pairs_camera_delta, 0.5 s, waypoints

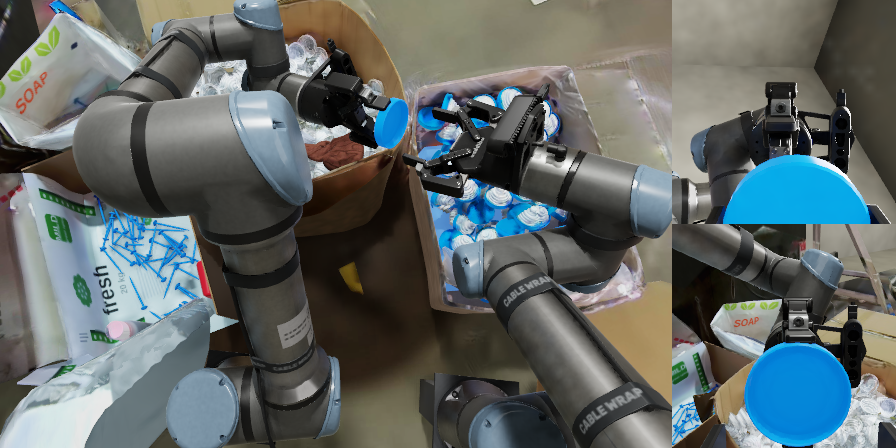R 125 -136 619, -77 -37 52, 54 -81 22, 88. L 88 -158 636, 77 37 -52, -34 -45 -82, 78. Camera 1310, -5 -30 -95

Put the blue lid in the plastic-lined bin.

R: position x=-41 y=-21 z=+18 rotation rx=-0.1 ry=+0.2 rz=+0.0 | L: position x=+0 y=+0 z=+0 rotation rx=+0.0 ry=-0.1 rz=+0.0 grip=-19
